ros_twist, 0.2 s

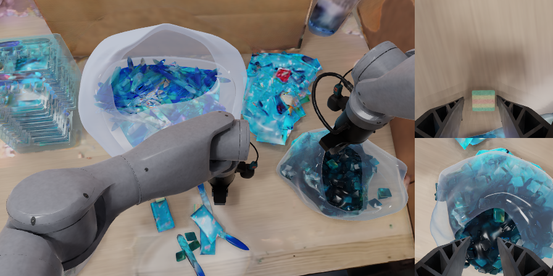R 393 -344 151, 0 -1 -100, 38 -93 1, 25. L 393 -82 12, 1 0 -100, -99 17 -1, 31. Camera 97 -15 843, 46 -7 -88, -14 -99 0

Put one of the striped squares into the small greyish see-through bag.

right_twist: {linear: {x: 0.000, y: 0.000, z: 0.000}, angular: {x: 0.00, y: 0.00, z: 0.00}}
right_gripper: {position: 0.025}
left_twist: {linear: {x: 0.009, y: -0.002, z: 0.017}, angular: {x: -0.01, y: -0.01, z: 0.01}}
left_gripper: {position: 0.031}
